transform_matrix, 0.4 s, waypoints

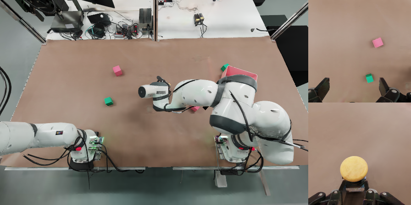R 400 -77 29, 43 -50 -75, -71 -70 6, 32. L 503 491 555, 5 2 -100, 7 -100 -1, 85. Camera -52 20 935, 35 1 -94, 0 -100 -1
right matrix: 0.553 -0.713 0.430 0.400 -0.508 -0.698 -0.504 -0.077 0.660 0.061 -0.749 0.029; gripper: 0.032
left matrix: 0.996 0.067 0.055 0.503 0.066 -0.998 0.017 0.491 0.056 -0.013 -0.998 0.555; gripper: 0.085

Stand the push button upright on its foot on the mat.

right matrix: 0.509 -0.712 0.484 0.411 -0.492 -0.701 -0.516 -0.077 0.707 0.024 -0.707 0.043; gripper: 0.000
